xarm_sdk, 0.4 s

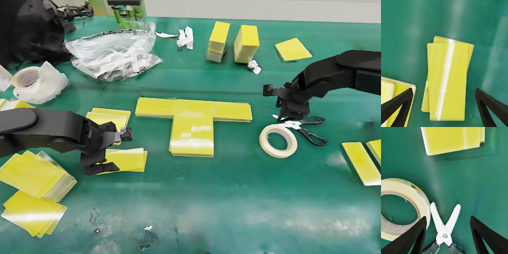R 557 -284 52, 5 9 -100, 99 -16 3, 59. L 390 237 49, 6 -26 -96, -98 -19 0, 87. Base. Camera 220 25 525, 49 -1 -87, 3 -100 2
right.set_servo_cartesian([557.2, -283.8, 51.5, 178.2, -5.4, 80.7])
right.set_gripper_position(505)
left.set_servo_cartesian([389.8, 237.5, 49.1, -179.7, -15.5, -79.0])
left.set_gripper_position(740)
base.move(0.0, 0.0, 0.0)

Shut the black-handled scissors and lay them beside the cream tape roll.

right.set_servo_cartesian([552.7, -334.3, 56.4, 178.6, -3.2, 79.4])
right.set_gripper_position(562)
left.set_servo_cartesian([389.6, 237.4, 47.8, -179.7, -15.5, -79.0])
left.set_gripper_position(749)
